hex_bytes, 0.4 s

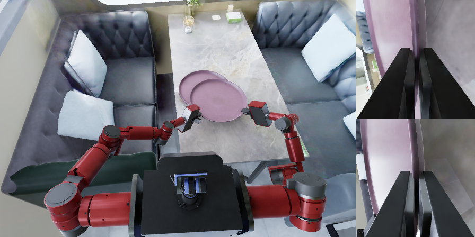R 375 1003 726, -60 54 59, 45 84 -31, 3. L 101 998 703, 60 51 62, -36 86 -37, 3. Camera 1366, -1 83 56, 100 2 0

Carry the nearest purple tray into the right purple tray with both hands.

87D7688F680A7D87E7FFF6F97CF8468077DE7FFFFF
